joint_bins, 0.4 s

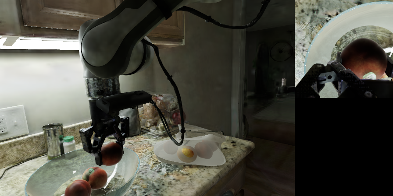R joints -2 29 9 -96 -4 125 18, 671 60 133, -1 -1 -100, 19 98 -1, 66. Camera 337 398 367, 51 -84 -17, -86 -51 -6

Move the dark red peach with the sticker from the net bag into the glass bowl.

131 142 128 131 125 138 128 190
